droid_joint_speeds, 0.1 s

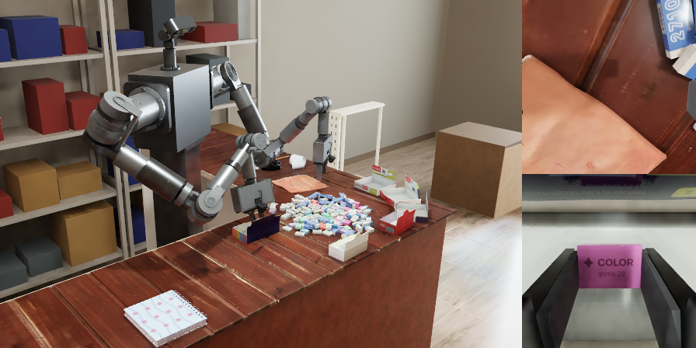R joints 145 -102 -145 -86 26 124 93, 343 -51 27, 24 -14 -96, -51 -86 0, 28. L joints -116 -88 105 -110 -13 135 -22, 454 411 79, 0 -2 -100, -1 -100 2, 80. Camera 934 -1681 858, -32 88 -34, 94 34 0

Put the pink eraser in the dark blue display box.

[-0.04, 0.02, -0.04, 0.01, -0.02, -0.07, 0.00, 0.67, 0.00, 0.00, 0.00, 0.00, 0.00, 0.00, 0.00, 0.00]
